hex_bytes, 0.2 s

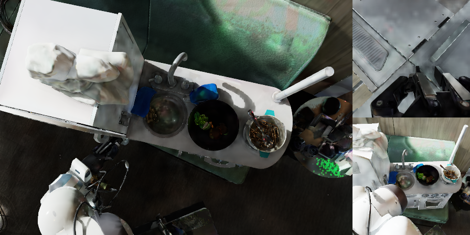R -235 1139 105, 58 38 72, -69 70 19, 33. Camera 1051, 0 99 17, 100 0 0

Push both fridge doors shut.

7FB7FD8057F77FF8149F5
